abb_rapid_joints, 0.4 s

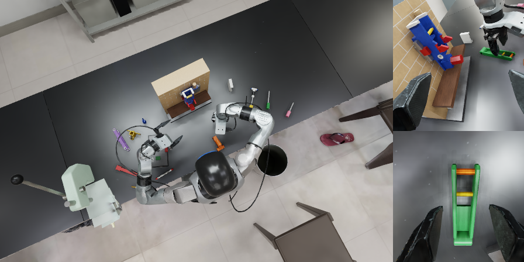R joints -76 -69 78 -7 -4 -19 73, 253 -160 39, -2 0 -100, 47 88 -1, 49. L joints -25 62 3 -27 -42 20 -54, 270 69 196, 32 -92 -21, -89 -21 -41, 81. Camera 17 69 1189, 20 -8 -98, -41 -91 -1
T_ROB_R: MoveAbsJ [-76.1,-69.4,77.9,-7.4,-4.4,-18.8,73.4], vmax, fine, tool0;
T_ROB_R: g_MoveTo 49.1;
T_ROB_L: MoveAbsJ [-24.8,62.3,3.2,-27.2,-42.2,19.6,-54.5], vmax, fine, tool0;
T_ROB_L: g_MoveTo 81.4;

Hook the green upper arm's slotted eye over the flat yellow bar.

T_ROB_R: MoveAbsJ [-75.2,-68.9,79.5,-7.4,-6.2,-17.6,71.3], vmax, fine, tool0;
T_ROB_R: g_MoveTo 49.9;
T_ROB_L: g_MoveTo 81.9;
